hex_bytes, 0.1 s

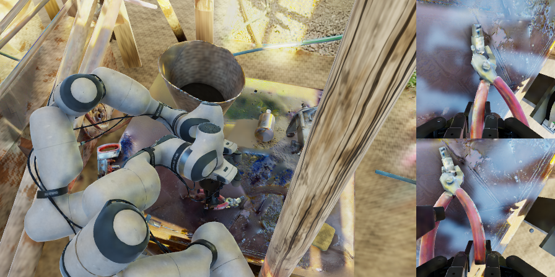R 3 1093 592, 1 98 -19, 26 -19 -95, 20. L 25 1142 668, 6 83 -55, 36 -53 -77, 20. Camera 1224, 0 77 64, 100 0 0

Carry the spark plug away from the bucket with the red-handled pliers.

8057FB7FD800800800FFF800800800800800800FFF
